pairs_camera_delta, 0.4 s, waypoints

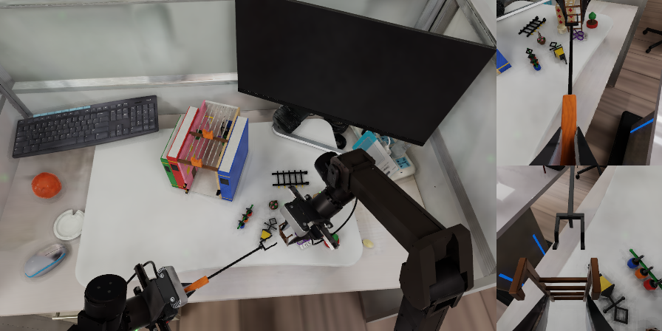R 93 164 789, -68 66 33, -51 -74 43, 33. L -125 256 694, 72 -11 69, 51 75 -41, 14. Camera 851, 0 -49 -87

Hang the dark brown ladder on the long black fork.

R: position x=-4 y=-1 z=-2 rotation rx=+0.3 ry=-0.2 rz=+0.2 grip=-11 | L: position x=+0 y=+0 z=+0 grip=-14
